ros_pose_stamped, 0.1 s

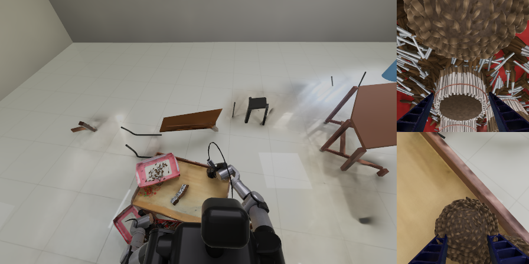R 559 -20 39, 44 36 -82, 63 -78 0, 47. L 110 365 -152, -16 -22 -96, 87 -50 -3, 78. Camera -45 49 1302, 63 3 -77, 3 -100 -1
right_pose: {position: {x: 0.5591, y: -0.0205, z: 0.0385}, orientation: {x: -0.900, y: -0.319, z: -0.279, w: 0.102}}
right_gripper: {position: 0.0473}
left_pose: {position: {x: 0.1102, y: 0.3655, z: -0.1519}, orientation: {x: 0.857, y: 0.496, z: -0.124, w: 0.057}}
left_gripper: {position: 0.0784}

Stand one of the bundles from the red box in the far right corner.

right_pose: {position: {x: 0.5582, y: -0.0207, z: 0.0383}, orientation: {x: -0.900, y: -0.319, z: -0.279, w: 0.102}}
right_gripper: {position: 0.0604}
left_pose: {position: {x: 0.1101, y: 0.3654, z: -0.1527}, orientation: {x: 0.857, y: 0.496, z: -0.125, w: 0.057}}
left_gripper: {position: 0.0382}
